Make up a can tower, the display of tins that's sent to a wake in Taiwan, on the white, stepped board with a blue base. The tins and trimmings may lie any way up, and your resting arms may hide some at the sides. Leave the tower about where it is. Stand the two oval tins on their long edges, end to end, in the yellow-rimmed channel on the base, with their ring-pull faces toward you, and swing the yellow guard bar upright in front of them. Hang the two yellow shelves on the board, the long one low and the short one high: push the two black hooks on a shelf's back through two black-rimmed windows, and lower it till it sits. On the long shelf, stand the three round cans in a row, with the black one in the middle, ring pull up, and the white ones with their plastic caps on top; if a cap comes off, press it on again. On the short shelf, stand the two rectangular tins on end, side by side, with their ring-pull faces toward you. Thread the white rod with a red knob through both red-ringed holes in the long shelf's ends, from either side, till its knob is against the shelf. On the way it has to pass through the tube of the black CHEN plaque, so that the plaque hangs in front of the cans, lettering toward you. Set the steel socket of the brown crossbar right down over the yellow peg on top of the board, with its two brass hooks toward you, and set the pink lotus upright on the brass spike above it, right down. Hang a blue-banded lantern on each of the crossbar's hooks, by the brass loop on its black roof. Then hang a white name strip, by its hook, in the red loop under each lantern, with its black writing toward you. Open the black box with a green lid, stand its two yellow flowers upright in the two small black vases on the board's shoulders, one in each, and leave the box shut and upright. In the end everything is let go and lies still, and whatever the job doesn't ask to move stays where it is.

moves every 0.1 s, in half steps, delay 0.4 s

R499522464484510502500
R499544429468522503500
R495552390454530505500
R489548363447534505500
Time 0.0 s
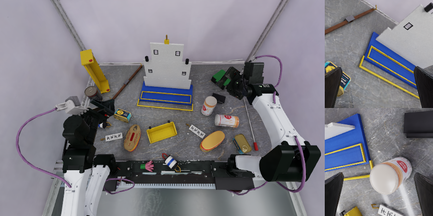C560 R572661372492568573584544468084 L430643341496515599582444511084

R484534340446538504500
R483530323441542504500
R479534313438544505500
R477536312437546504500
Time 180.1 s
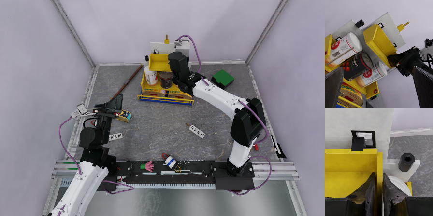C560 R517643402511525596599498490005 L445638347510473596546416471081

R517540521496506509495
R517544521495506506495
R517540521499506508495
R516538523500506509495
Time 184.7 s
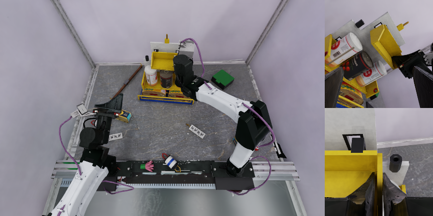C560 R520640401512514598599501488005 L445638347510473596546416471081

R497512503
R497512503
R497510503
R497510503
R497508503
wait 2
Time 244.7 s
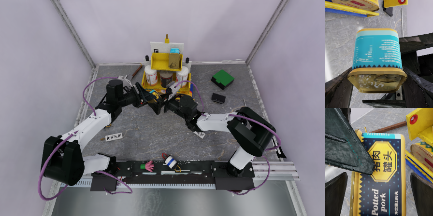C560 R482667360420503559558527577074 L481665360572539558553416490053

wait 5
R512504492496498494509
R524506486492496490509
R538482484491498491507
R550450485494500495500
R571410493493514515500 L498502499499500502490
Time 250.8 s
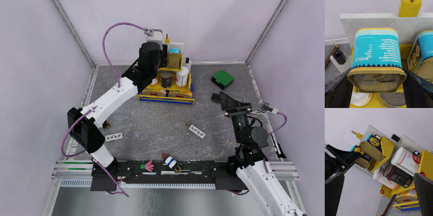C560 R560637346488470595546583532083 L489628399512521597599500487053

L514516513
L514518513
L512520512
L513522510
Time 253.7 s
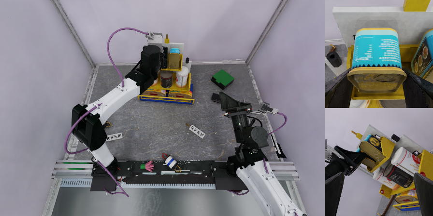C560 R560637346488470595546583532083 L489634402512520597599499488053

L499522497493500506490
L499522497493500506490
L499522497494500504490
L499522497494500504490
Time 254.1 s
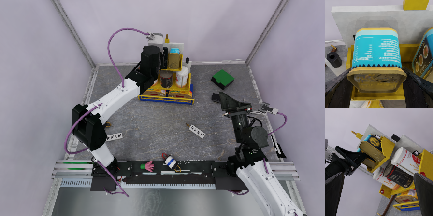C560 R560637346488470595546583532083 L489634403513520597599500487053

L499522497494500504490
L499522497494500504490
L499522497494500504490
L499522497494500504490
L499520497494500504490
L499520497494500504490
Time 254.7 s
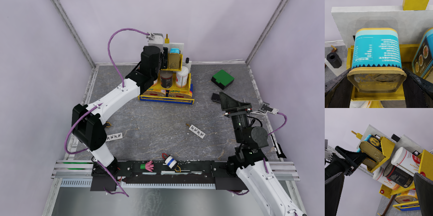C560 R560637346488470595546583532083 L489634403513519597599500487053

L499520497494500504490
L499520497494500504490
L499520497494500504490
L499520497494500504490
L499520497494500504490
L499518497494500504490
L499518497494500504490
L499518497494500504490
L499516497494500504490
L499516497
L499516497
L499516497
L499516497
L499516497
L499514497
L499514497
L499514497
L499514497
L499514497
R500504500497500501500 L498508499497500503518
R499506502 L498502499499498502518
R510522511482502510500 L491492476498496499517
R519538522468506517500 L491444461509492489500
R519554531454504523500 L489418440518492471500
R516556533448502527500 L494384431528492453500
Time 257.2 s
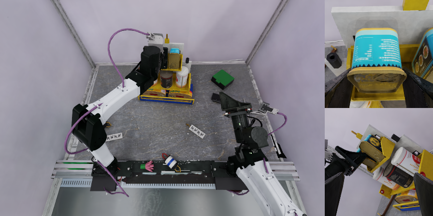C560 R560637346488470595546583532083 L489637402512523597599502487061

R523552537444502532500 L492340424543494429500
R530550540441504535500 L489312423552494414500
R538550543438506536500 L479310420557498403500
R537548545436508535500 L474314422559500397500
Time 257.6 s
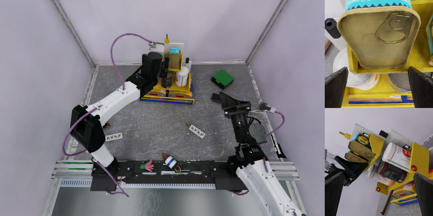C560 R562644349491483598540589519083 L486647395509534593599508488070

R538548543438508536500 L464334425560502395500
R538546541438508536500 L456348428560504395500
R544546539438510536500 L444364429558504395500
R542544539438510536500 L433370430558504395500
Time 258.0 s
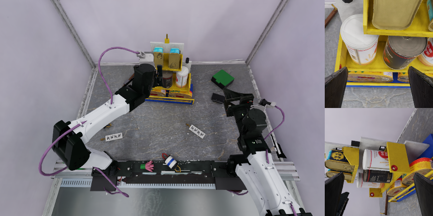C560 R569653356499513599526596488083 L480645381511531594599490491070

R538544537438512536500 L424378431558504396500
R536542532438512536500 L424384426557504398500
R533542528438514536500 L428394430553504407500
R532546526436514535500 L434404433548504417500
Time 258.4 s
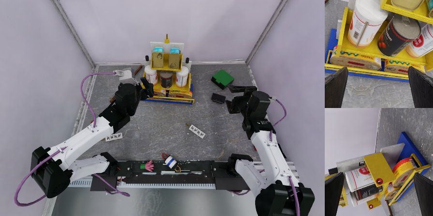C560 R577663364502545589509589455083 L471648367517520596592461492070

R526548520436514535500 L447400441547504429500
R521548516435516537500 L456400447547504440500
R516550509435516537500 L469386457548504456500
R511548505435516537500 L473380464552500468500
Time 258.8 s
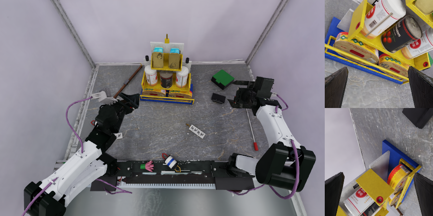C560 R584671372499571571491570429083 L455655356515510598574433495070

R504550502438516536500 L485378474549502478500
R498550499439516534500 L496378479548504482500
R492546494444516532500 L500380485544504485500
R487540494450514528500 L502382486543504487500
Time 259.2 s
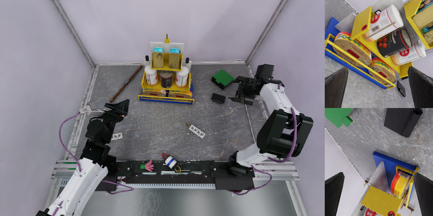C560 R589679379491588547476544413083 L446656349511501599559419494070

R483534494459512523500 L499380487543504487500
R481528498468508518500 L499380487545502487500
R482530496480504511500 L499382487543502487500
R486532492489500506500 L500388489542502488500
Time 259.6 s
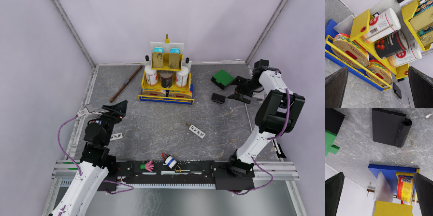C560 R591689384481595524466516407083 L445656348511499599557418493070

R488518488492498503500 L500398491537502490500
R487512485494498504500 L500414491532500492500
R487506485494498504500 L499436493525500494500
R487506485492498503500 L498456495518500495500
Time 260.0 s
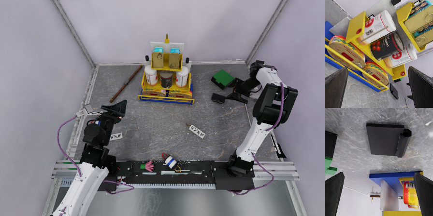C560 R591696386477596513462503408083 L445653347512495599555417489070

R488504483492498503500 L496474498512498497500
R488504483492498503500 L498484499507500499500
R487504485492498503500 L500492500
R489504486494498504500
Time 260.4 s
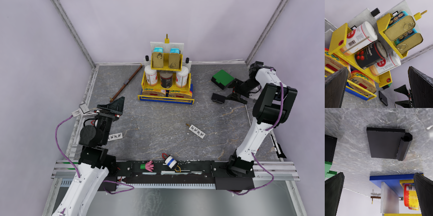C560 R591697386477596513462504408083 L445644346512483598552417479070

R491504487494500504500 L499506502
R496502489 L499506502
R499500493 L499506502
R499500497 L501506503
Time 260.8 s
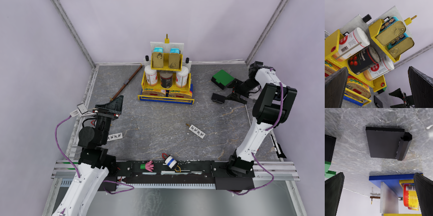C560 R590697386476596513462503407083 L445640346512478597551418475070

L501506503
L501506503
L501506503
L502506501
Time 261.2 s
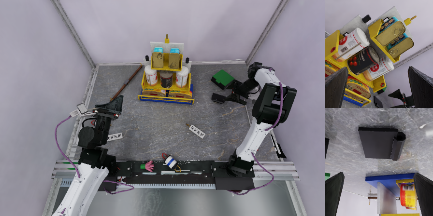C560 R589698384475596510462500407083 L445640346512478597551418475070

L500504500
hold
hold
R497524512503502497500
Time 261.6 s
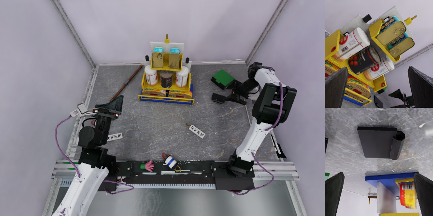C560 R589698384475596510462500407083 L445640346512478597551418475070

R492548523507502494500
R486570522505502494500
R480578524506500492500
R478564519504498495500
R481548513505498498500
R493524515505498498500
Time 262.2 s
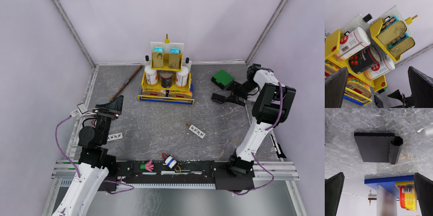C560 R588702384474596509462499408083 L445641346512479597551418476070

R499510513506500496500
R501502512506500496500
R500504509
R501504507
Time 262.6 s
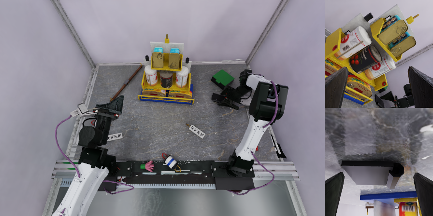C560 R584712384474596508462497407083 L445641346512480597551418476070

R499502506
R500502504
hold
hold
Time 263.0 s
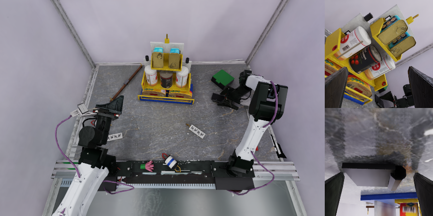C560 R584713385473596509462498407083 L445641346512479597551418476070

hold
R501502498499498497460
R501502498499498497460
R503502499499498497460
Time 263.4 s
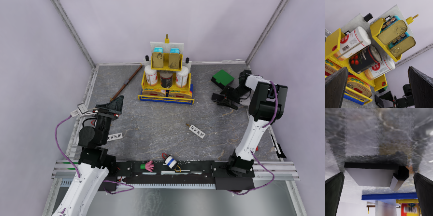C560 R584713385474596510462500407083 L445641346512479597551418476070

R503502499499500497460
R503500499499500497460
R503502499499500497460
hold
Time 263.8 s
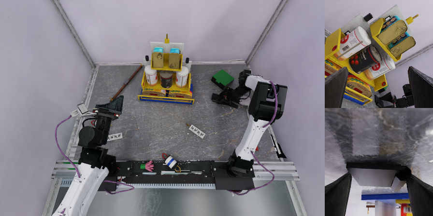C560 R584713386474596510462500407064 L445641346512479597551418476070

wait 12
R503472508508498497490 L522504499492514494514
R503444517517496497490 L544510496485528489514
R499416526534484502490 L564514494478542486510
R497390536552474510490 L576520492472552485500
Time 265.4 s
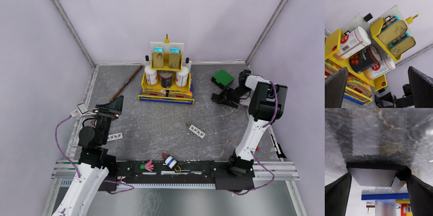C560 R584713386474596510462500407064 L445641346512479597551418476070

R484366536569464518490 L586522490468560483500
R472354538580460523490 L593518489468564483500
R452354524583456526490 L598512487469568482500
R435356519584454529490 L599506485471570481500
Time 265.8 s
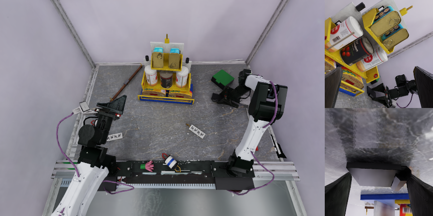C560 R584711386476596512465503406064 L450641346522482596545415474083

R418362507584454529490 L599500481474570480500
R409362498585454530490 L598494478477570479500
R396364488585454530490 L596490477479570479500
R386360481588454529490 L595490479479570479500
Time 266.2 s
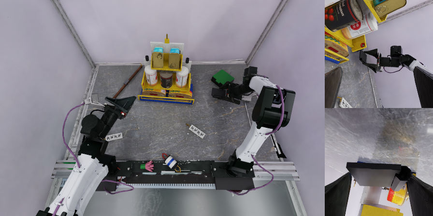C560 R580698387467589532480527406064 L462645346548496588532408479083

R381364477585456530490 L590494479480566482500
R383366472583458531490 L584496479480560482500
R389372470578460531490 L573494480483552484500
R392376467575462529490 L563492482487546485500
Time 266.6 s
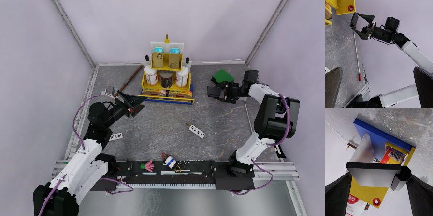C560 R568688383452574548490550414064 L475649346572506570518402489083

R396378464573462528490 L548502491489532491500
R399380461572462526490 L536512494489522495500
R403380458572464526490 L523508493495514498500
R405382453572464526490 L517502492498510499500
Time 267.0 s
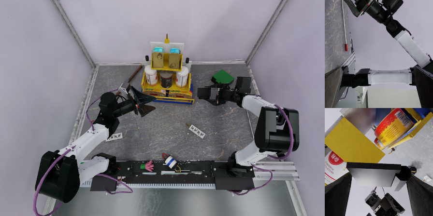C560 R551680376438554557498571430064 L486652346588509547510400501083

R407388454570466525490 L512494492503508499500
R408392456569466522490 L512492492503506497500
R414394457569468522490 L512496492503506499500
R420402459567470521490 L512498492
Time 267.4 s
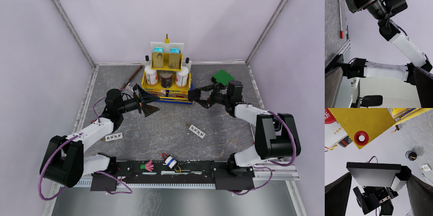C560 R536674370426536557500584446064 L490655346592510538508401508083

R428408465561472521490 L510500493
R435408469559472520490 L506498496
R450426471548474515490
R460440471539476511490
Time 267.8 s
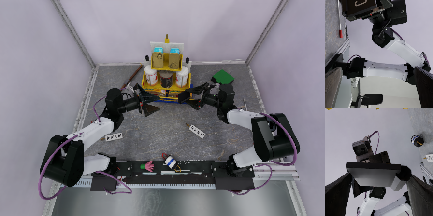C560 R521666364416517552499594467064 L491654346592509537507401507083

R476446480531482509490
R486446487529486509490
R494446493527490508490
R497448497527490508490
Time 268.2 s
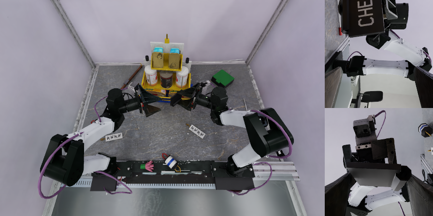C560 R511662359410505544497598481064 L492654345593509535507400507083

R498450495525490507490
R498450495525490507490
R497454497524490506490
R500464496517492506490
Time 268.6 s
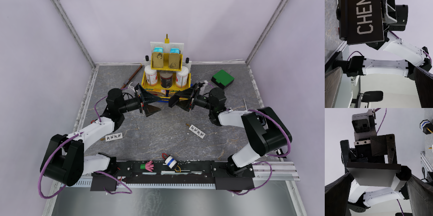C560 R509661357409504542496598483064 L492654345593509535507400506083

R502480496512496503490
R503494497
hold
R503504503
